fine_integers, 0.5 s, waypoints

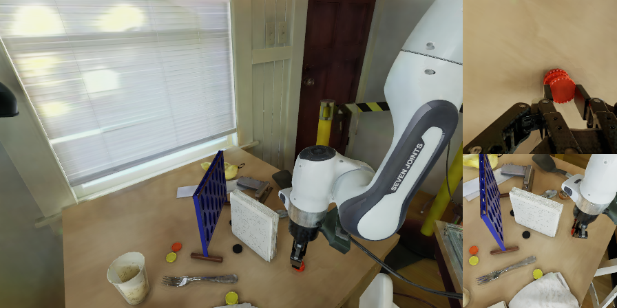R 482 82 32, 5 1 -100, 1 100 1, 30. Camera 429 522 601, 42 -78 -47, -89 -45 -7
48234,8249,3182,109,30963,157,2986

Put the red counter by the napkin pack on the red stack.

47996,7962,3387,-59,30937,79,10
